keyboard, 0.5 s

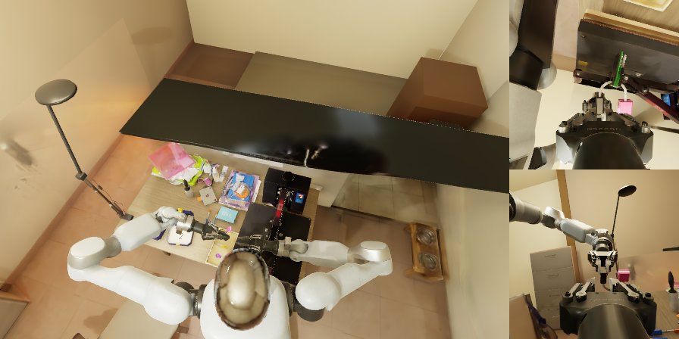R -63 1173 385, -98 -12 14, 12 15 98, 26. L -119 1168 400, 92 35 -19, 14 17 98, 14. Camera 1455, 1 83 56, 100 -1 0

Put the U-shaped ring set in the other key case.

R> d22 f2 s3 L> a55 f41 w16 i3 j13 x14
